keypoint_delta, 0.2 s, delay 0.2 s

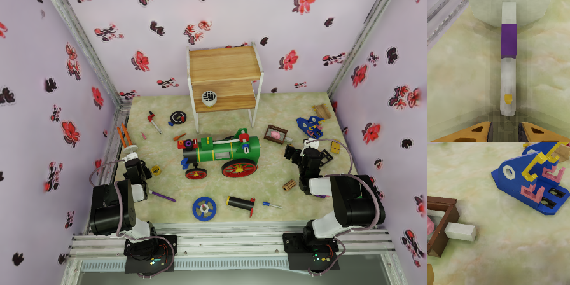R 377 890 510, 21 43 88, 97 1 -24, 93. L -369 940 446, -36 62 70, 90 3 44, 19. Camera 961, -2 85 53, 100 2 0

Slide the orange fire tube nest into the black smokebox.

R500500500 L496495508496493503504495507
